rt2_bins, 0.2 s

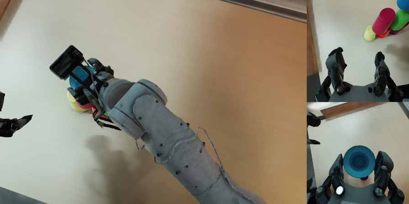R 425 281 267, 28 76 -58, 94 -35 1, 82. L 304 437 209, 73 -14 -67, -24 -97 -5, 77. Camera 222 25 939, 28 9 -96, 30 -95 0

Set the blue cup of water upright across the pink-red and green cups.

0 128 128 119 128 128 128 168 128 128 128 128 128 128 89
